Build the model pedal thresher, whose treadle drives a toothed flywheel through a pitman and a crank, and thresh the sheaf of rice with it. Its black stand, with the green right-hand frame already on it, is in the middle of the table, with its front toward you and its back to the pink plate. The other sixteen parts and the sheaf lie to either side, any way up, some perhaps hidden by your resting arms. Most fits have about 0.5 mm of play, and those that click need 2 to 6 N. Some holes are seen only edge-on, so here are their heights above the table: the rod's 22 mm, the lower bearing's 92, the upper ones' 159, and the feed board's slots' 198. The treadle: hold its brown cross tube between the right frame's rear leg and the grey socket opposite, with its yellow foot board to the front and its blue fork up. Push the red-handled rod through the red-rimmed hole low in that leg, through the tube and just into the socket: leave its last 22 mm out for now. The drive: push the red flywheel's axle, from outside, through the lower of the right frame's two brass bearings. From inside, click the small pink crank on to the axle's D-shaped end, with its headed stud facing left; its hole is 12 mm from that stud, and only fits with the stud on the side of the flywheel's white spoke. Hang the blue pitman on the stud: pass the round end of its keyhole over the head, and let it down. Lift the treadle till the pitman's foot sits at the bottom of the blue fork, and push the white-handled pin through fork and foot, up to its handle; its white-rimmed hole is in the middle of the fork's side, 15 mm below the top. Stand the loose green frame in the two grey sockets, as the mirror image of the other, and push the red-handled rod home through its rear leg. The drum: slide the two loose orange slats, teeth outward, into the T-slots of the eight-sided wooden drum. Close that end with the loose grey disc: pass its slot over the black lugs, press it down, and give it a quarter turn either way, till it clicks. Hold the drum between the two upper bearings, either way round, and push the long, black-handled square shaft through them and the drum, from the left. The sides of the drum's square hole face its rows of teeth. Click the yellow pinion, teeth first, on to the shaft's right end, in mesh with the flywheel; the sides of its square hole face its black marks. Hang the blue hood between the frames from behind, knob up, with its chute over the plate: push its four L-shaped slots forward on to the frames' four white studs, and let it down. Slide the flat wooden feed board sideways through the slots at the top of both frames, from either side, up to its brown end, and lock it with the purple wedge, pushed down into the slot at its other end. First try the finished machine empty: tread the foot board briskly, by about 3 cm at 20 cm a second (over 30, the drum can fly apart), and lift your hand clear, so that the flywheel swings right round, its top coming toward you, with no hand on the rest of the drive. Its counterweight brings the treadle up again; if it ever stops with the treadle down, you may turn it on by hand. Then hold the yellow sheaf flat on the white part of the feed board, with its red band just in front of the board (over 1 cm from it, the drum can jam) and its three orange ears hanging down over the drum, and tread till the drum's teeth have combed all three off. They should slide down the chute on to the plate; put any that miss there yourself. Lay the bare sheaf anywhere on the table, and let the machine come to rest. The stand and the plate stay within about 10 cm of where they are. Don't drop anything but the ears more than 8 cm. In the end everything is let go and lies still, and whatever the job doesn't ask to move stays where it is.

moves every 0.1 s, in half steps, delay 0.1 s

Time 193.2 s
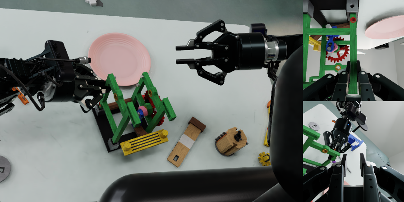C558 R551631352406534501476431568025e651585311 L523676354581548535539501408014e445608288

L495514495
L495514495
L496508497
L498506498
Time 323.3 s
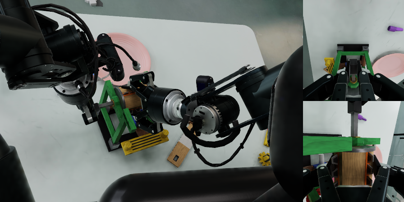C558 R533674346455577546467438572063e602576325 L512672336527596511539500408016e466563297

R500500500500500500518 L500500498
R511490493500500500514
R518478486 L496502497
R524462483
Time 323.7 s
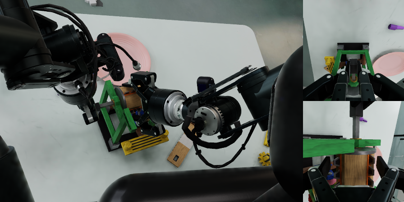C558 R534672344454577544467439572080e604574325 L513672336529595512539500408016e466564297

R527456481 L496500497
R526460485 L496500497
R522466489 L496502497
R517474492498492500460e515462480
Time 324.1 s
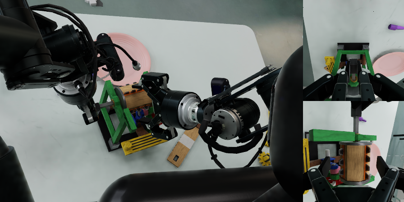C558 R539664339454577544467439572080e608568322 L513672336529595512539500408016e466564297

R513482494496484499460e521462481
R517476494498478498468
R518468484496470497488
R522458483501468496500
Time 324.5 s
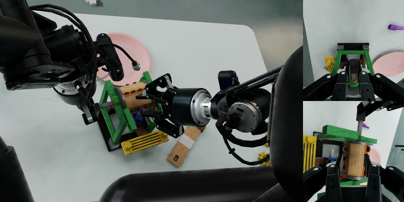C558 R541660335448579532453442567037e614560317 L513672336529595512539500408016e466564297

R524454485505466493500
R522454485508466489500
R522456489512468487500
R523458493514470488500
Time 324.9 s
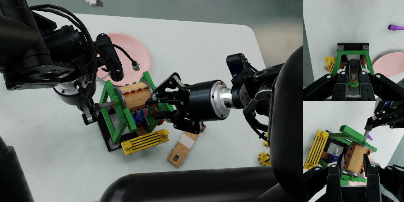C558 R545652330447582521433444550037e620552309 L512672335529595512539500408016e466564297

R523462493514470486500
R522468499517472482500
R521472507521474483500
R521478511521474481500e507484477
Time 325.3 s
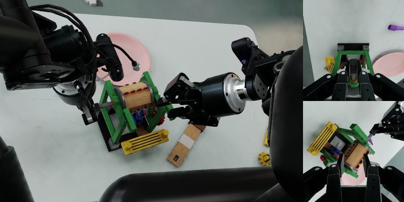C558 R550646329453586519418449527037e622547303 L512672335529595512539500408016e466564297

R523482511519476480500e504490482
R518486517519476480500
R517492521519476478500
R515502524519476476500
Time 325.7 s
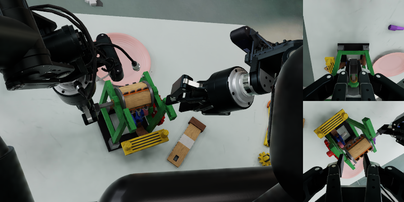C558 R554644331463590523408461504037e620544300 L512672335529595512539500408016e466564297

R513510526518476474500
R511522526514476474500
R509530525512476473500e451506518
R506546519508474473500
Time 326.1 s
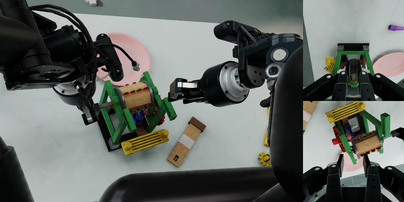C558 R557648336476593527403480484037e612544301 L512672335529595512539500408016e466564297

R502556514505472475500
R499564506501474476500
R498562502499478480500
R498544500500486488500
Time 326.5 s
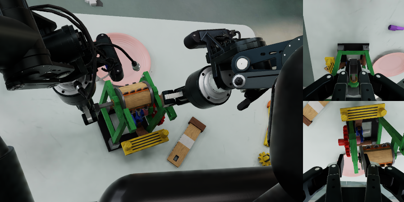C558 R556660338487596526406497465037e602548306 L512672335529595512539500408016e466564297

R498534502499494494500
R497530506
R497530506500498498500
R497524504
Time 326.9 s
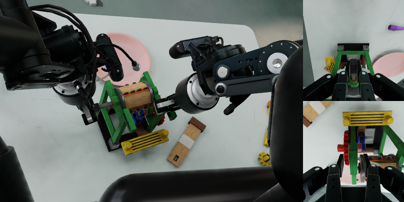C558 R556666338490596524408500461037e596552310 L512672335529595512539500408016e466564297

R497518504500498500500
R499516506
R499514506
R499514506
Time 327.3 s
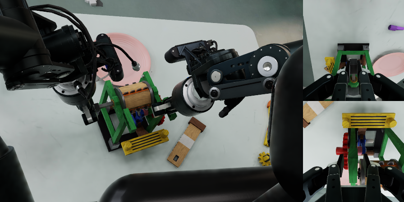C558 R556670338490597524408500460037e595555312 L512672335529595512539500408016e466564297

R499514508e506516515
R499512506e508516515
R497504504500502500463
R499500504500502500463
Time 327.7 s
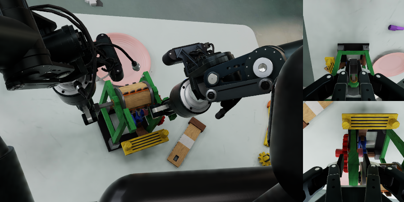C558 R556672339490597524408500460023e595557314 L512672335529595512539500408016e466564297

R499498504500500500477
R500500502502500502487
R500500502502500502487
R500498502500502500487
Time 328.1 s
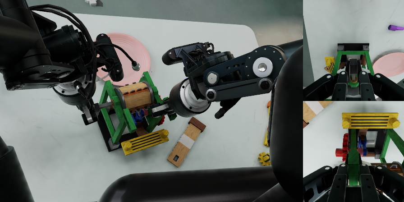C558 R555672339490596524408500460013e595557314 L512672335529595512539500408016e466564297

hold
hold
hold
hold
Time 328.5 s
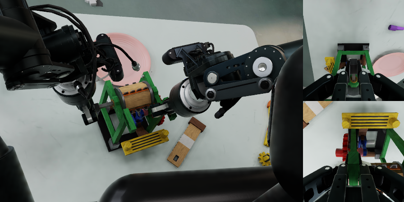C558 R555672339490597524408500460013e595557314 L512672335529595512539500408016e466564297

L494498497
L488498496
L496500497
L504500501
L510500503
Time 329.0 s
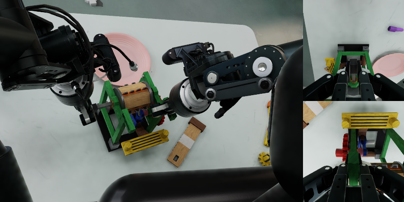C558 R555672339490597524408500460013e595557314 L512672335529595512539500408016e465563297

L510500503
L511500506
L513500506
L509498505
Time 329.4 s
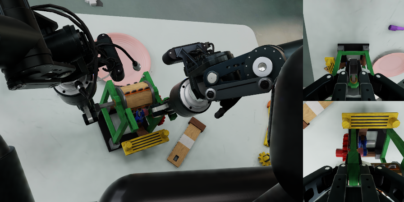C558 R556672339490597524408501461013e595557314 L513672336528595511539499408016e466564298

L506498503
L504498503
L504498503
L504498503
L504498503
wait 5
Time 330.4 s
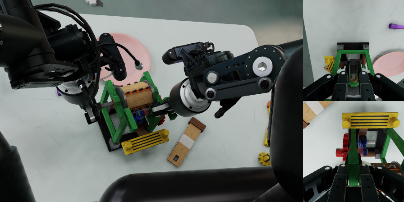C558 R556672339490597524408501461013e595557314 L514672336528595511539500408016e467564298

hold
hold
L514500504
L523500509
L519502509
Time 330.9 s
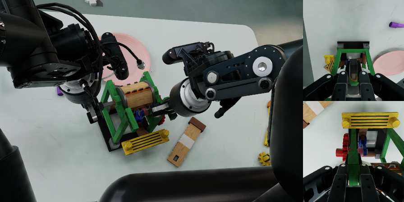C558 R556672339490597524408501461013e595557314 L516672337529595512539499408016e468564299

L515502506
L514502504
L514502504
L512502504
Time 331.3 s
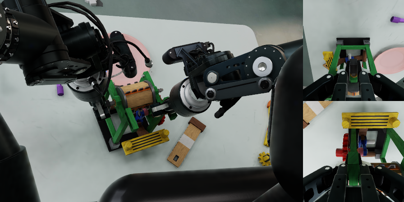C558 R556672339490597524408501461013e595557314 L519672338529595512539500408016e471564300

L512500504
L512500504
L508502503
hold
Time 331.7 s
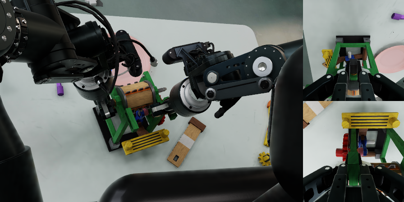C558 R556672339490597524408501461013e595557314 L521672339529595512539500408016e472565301

hold
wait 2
R500502500500500500514
R500502500500500500508
R500502498500500500506
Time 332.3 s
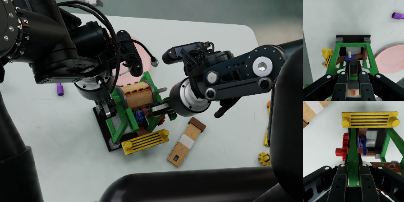C558 R554671340489596525408500461022e595557314 L521672339529595511539500408016e472565301

R509504495
R507504495
R506504497
R511500481
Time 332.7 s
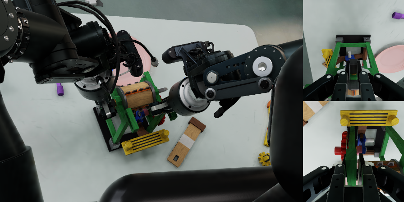C558 R555671340489596525408500461021e595557313 L521672339529595511539500408016e472565301

R517494466
R515490462
R512490467
R512492471
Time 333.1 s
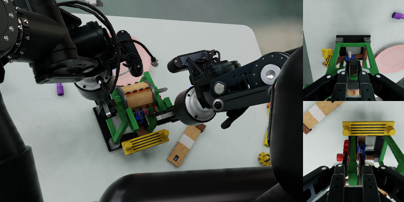C558 R558670332490597524408501461021e597554312 L521672339529595511539500408016e472565301

R509494477
R506496487
R503496490
R503496490
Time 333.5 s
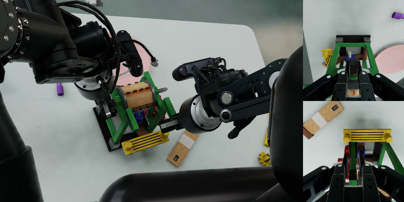C558 R560670329490596524408501461021e597553310 L521672339529595511539500408016e472565301

R504496488
R506496487
R506496487
R503496490
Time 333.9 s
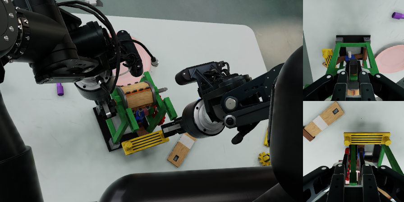C558 R561669326490596524408501460021e598552310 L521672339529595511539500408016e472565301

R501496496
hold
hold
hold
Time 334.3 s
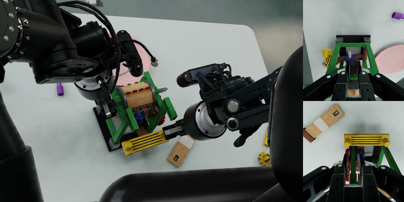C558 R561669326490596524408501460021e599551309 L521672339529595511539500408016e472565301

R491498491495500507524
R483494479490498515525
R472488466485498524515
R465484461482500530500
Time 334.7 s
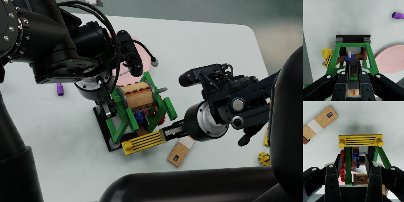C558 R558667322480596519409489460045e604552310 L521672339529595511539500408016e472565301

R462476465483500534500
R462470471485500536500
R464464483487504537500
R467462493489506537500
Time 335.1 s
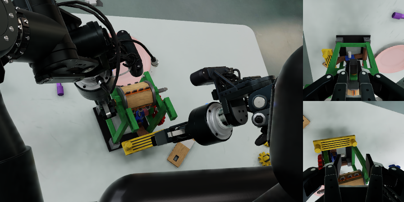C558 R549661316456589509415462462045e616553311 L521672339529595511539500408016e472565301

R473460508495510538500
R479458521499512538500
R491460537503516535500
R499462550506520533500
